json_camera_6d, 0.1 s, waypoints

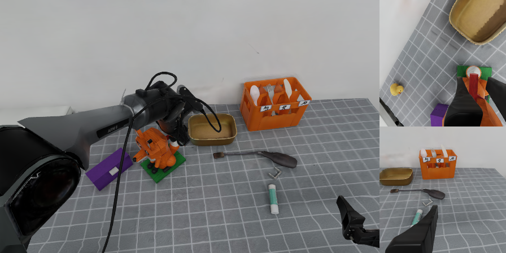R 358 151 426, 2 -48 88, 100 -4 -4, 100. L -50 11 636, -1 29 96, 63 74 -22, 35. Camera 616, -3 -66 -75
{"right": {"position": [0.358, 0.151, 0.426], "rotation": [-0.055, -0.877, -0.477, 0.998, -0.039, -0.044], "gripper": 0.100}, "left": {"position": [-0.050, 0.011, 0.636], "rotation": [0.774, -0.604, 0.192, 0.634, 0.742, -0.219], "gripper": 0.035}}

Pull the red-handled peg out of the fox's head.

{"right": {"position": [0.358, 0.151, 0.426], "rotation": [-0.055, -0.877, -0.477, 0.998, -0.039, -0.044], "gripper": 0.100}, "left": {"position": [-0.049, 0.019, 0.646], "rotation": [0.770, -0.610, 0.185, 0.638, 0.740, -0.214], "gripper": 0.034}}
